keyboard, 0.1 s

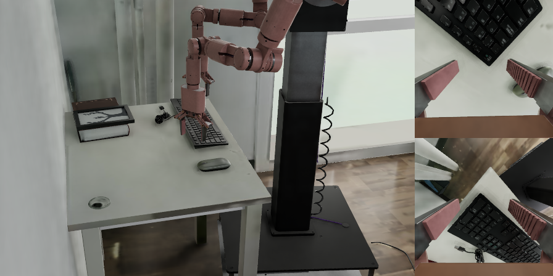R -38 828 2043, 0 100 -1, 83 -1 -55, 81. L -50 822 1619, -1 100 0, 83 1 -55, 80. Base. Head 0 52. Camera 867, 0 45 89, 100 0 0

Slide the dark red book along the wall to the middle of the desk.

R> a1 r6 w1 x40 L> d1 r5 s1 x40
